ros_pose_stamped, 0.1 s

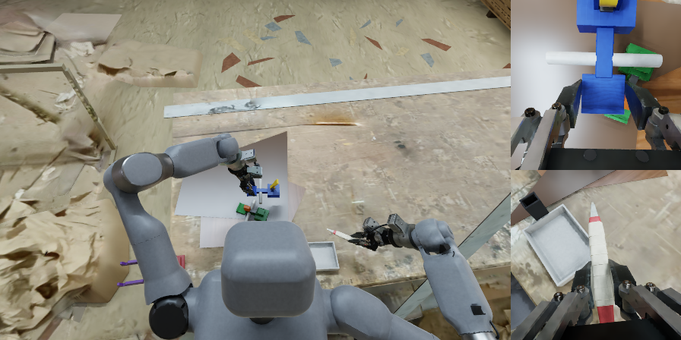R 279 -355 135, 27 50 -82, 88 -47 0, 20. L 500 14 115, -1 -37 -93, -100 1 1, 46. Camera -113 31 1141, 57 -2 -82, 0 -100 2
right_pose: {position: {x: 0.2794, y: -0.3551, z: 0.1345}, orientation: {x: -0.819, y: -0.490, z: -0.256, w: 0.152}}
right_gripper: {position: 0.0202}
left_pose: {position: {x: 0.4999, y: 0.0141, z: 0.1147}, orientation: {x: 0.693, y: -0.696, z: 0.129, w: 0.134}}
left_gripper: {position: 0.0460}

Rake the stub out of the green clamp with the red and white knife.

right_pose: {position: {x: 0.2582, y: -0.3713, z: 0.1405}, orientation: {x: -0.821, y: -0.494, z: -0.249, w: 0.143}}
right_gripper: {position: 0.0000}
left_pose: {position: {x: 0.4806, y: -0.0058, z: 0.1153}, orientation: {x: 0.676, y: -0.712, z: 0.127, w: 0.142}}
left_gripper: {position: 0.0000}
